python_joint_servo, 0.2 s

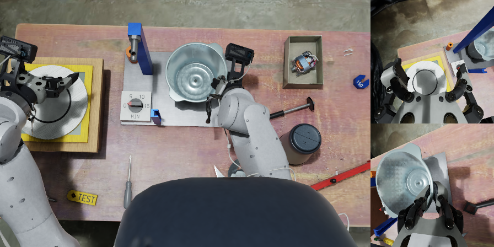R joints -72 -88 65 -91 -73 37 54, 490 -80 101, 61 10 -79, -17 -95 -25, 7. L joints 83 -84 -117 -116 62 -34 -70, 459 349 267, 78 -20 -59, -26 -97 -1, 121. Camera 188 23 1067, 17 0 -98, 3 -100 0
right.servo_j([-1.254, -1.534, 1.135, -1.584, -1.276, 0.640, 0.946])
right.gripper.move(0.007)
left.servo_j([1.441, -1.464, -2.034, -2.033, 1.080, -0.586, -1.215])
left.gripper.move(0.121)

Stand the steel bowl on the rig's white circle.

right.servo_j([-1.263, -1.538, 1.140, -1.564, -1.266, 0.630, 0.921])
right.gripper.move(0.000)
